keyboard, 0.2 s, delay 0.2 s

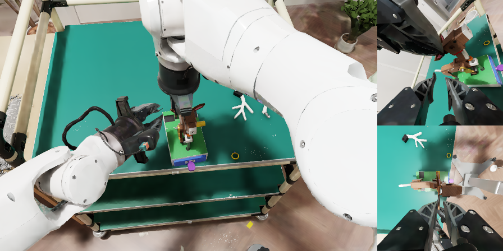R -17 534 359, -4 100 -1, 19 -1 -98, 15. L -71 566 369, 48 42 77, 23 78 -58, 22. Camera 746, 1 86 51, 100 -1 0

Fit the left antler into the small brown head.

R> d19 r33 w4 i1 e7 j3 z10
